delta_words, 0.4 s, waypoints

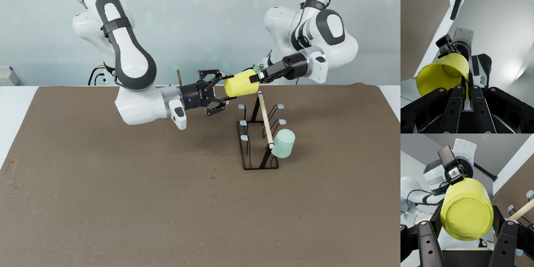R 106 569 596, 95 -3 30, 18 84 -50, 63. L 166 540 599, -94 7 -34, 11 -88 -46, 6. Camera 880, 1 81 59, 100 -1 0

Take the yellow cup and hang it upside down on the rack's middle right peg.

R right 2 up 1 tipaway 0 close 40 L left 1 down 2 tipaway 0 close 6
